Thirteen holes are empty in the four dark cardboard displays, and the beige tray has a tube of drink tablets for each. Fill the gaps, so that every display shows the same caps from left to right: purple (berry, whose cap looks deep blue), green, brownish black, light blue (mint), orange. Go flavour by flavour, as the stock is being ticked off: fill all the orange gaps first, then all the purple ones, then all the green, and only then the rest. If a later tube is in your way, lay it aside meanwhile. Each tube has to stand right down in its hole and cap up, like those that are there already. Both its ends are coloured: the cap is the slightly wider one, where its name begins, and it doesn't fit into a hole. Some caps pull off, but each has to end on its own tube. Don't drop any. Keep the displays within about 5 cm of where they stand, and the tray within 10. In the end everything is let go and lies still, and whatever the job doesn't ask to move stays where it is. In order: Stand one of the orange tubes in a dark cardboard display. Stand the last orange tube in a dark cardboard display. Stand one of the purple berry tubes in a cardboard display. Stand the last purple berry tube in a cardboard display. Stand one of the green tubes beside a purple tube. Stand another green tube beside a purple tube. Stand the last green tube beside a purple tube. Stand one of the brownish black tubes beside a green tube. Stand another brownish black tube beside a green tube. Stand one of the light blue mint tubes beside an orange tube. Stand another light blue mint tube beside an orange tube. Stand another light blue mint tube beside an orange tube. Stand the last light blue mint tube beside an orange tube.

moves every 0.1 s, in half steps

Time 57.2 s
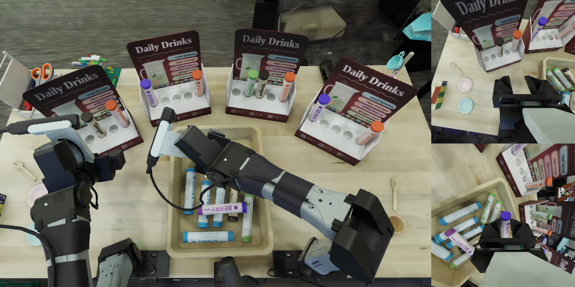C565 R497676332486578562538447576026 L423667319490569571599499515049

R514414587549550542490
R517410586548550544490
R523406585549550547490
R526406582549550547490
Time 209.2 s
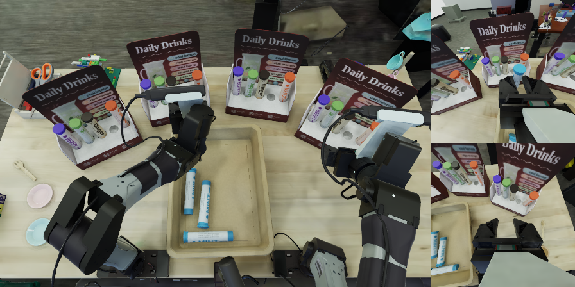C565 R586668319508570571599501487049 L477669364482533593598509516026

L517422535528502484490
L515420530528502484490
L515420530528502484490
L515420530528502484490
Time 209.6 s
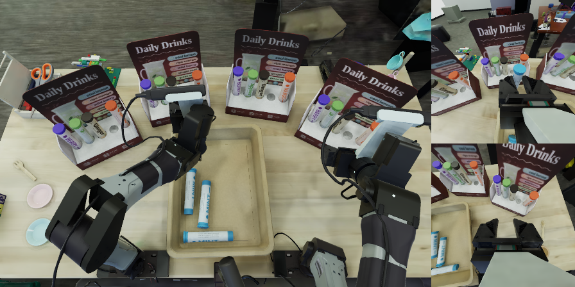C565 R586668319508570571599501487049 L477669365483533593598508515026

L514422529528502484490
L513428526525500484490
L511444518520500489490
L507462511514500492490
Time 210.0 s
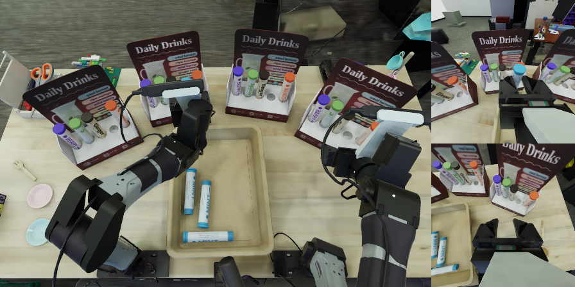C565 R586668319508570571599501487049 L479662368484526595599502516026

L504478505508500493490
L502488501
L502494501
hold
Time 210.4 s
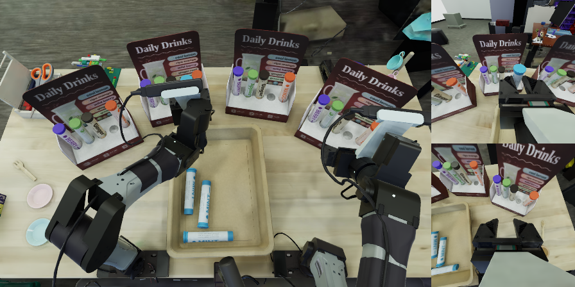C565 R586668319508570571599501487049 L479660369485523596599500516026

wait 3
L498504508502500501490
L495510516503500502490
L491522536508500502490
L485538554510500506490
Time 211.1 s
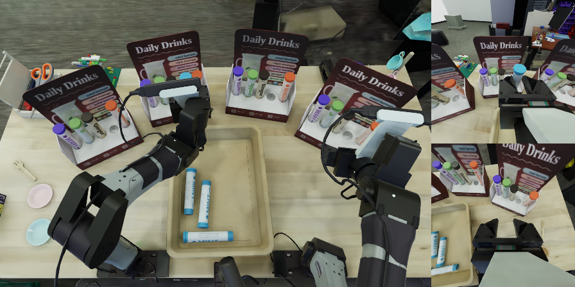C565 R586668319508570571599501487049 L478660372484520597599498517026

L485546558512500507490
L488538553512502507490
L494518543513504505490
L499502530512504503490
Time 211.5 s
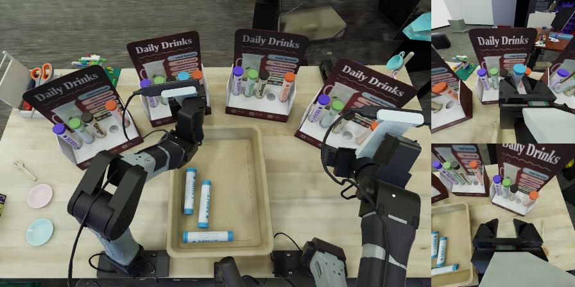C565 R586668319508570571599501487049 L475668380483516597598500517026

L501498526512504503490
L502502524510504503490
L499510522507502504490
L497516521504502505490
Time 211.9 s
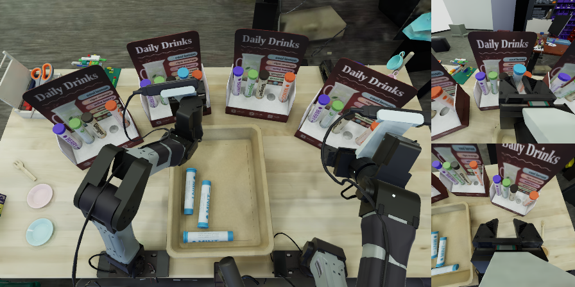C565 R586668319509570571599501487049 L475667383483511598599499517026

L497516517504502505490
L499516518504502505490
L497516517504502505490
L498516515
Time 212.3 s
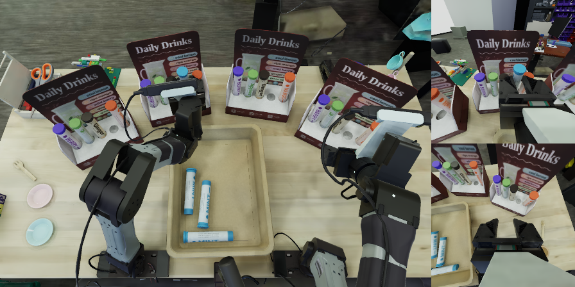C565 R586668319509570571599501487049 L474669385483509598598499517026

L499512509
L501510505
L502510504
L502512504
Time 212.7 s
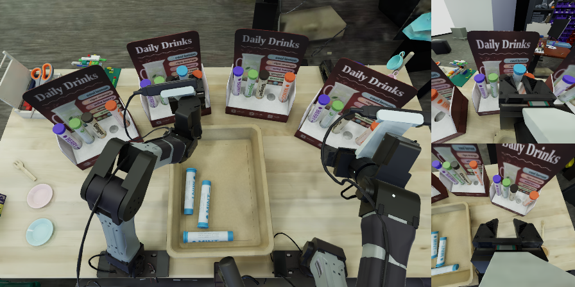C565 R586668319508570571599501487049 L474668386483507598599499517026

L501514503
L501514503
L500510500
L500506500
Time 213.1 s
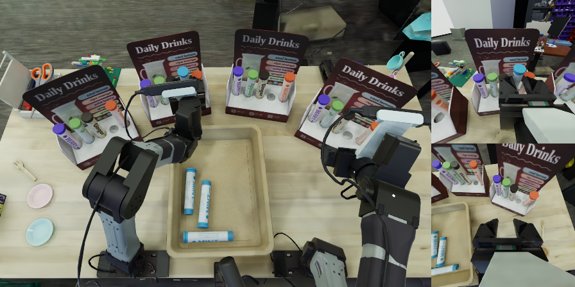C565 R586668319508570571599501487049 L474670386484508598599501516026

hold
hold
L498506499
L498508499
L500512500497500501490
